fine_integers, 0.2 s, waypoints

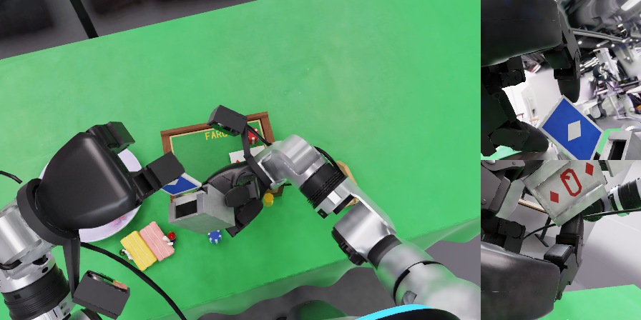R 244 44 226, -56 49 67, 15 85 -50, 53, tips 12 47 133, 11 111 128, -32 41 64. L 273 88 324, 44 -55 -71, 19 83 -52, 44, tips 3 -58 124, 3 -111 133, -39 -44 57. Camera 72 59 771, 38 -13 -92, -34 -94 0
24431,4376,22626,-5573,-6271,177,5275,1184,4741,13342,1071,11088,12839,-3181,4142,6405,27314,8814,32402,684,25251,-7856,4353,265,-5803,12399,254,-11114,13250,-3901,-4358,5686

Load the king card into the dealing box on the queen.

24422,4381,22637,-5577,-6280,182,3574,1189,4773,13337,1061,11130,12843,-3181,4143,6404,27481,8515,31467,495,25099,-7509,3235,264,-5802,12398,241,-11166,13258,-3901,-4358,5684
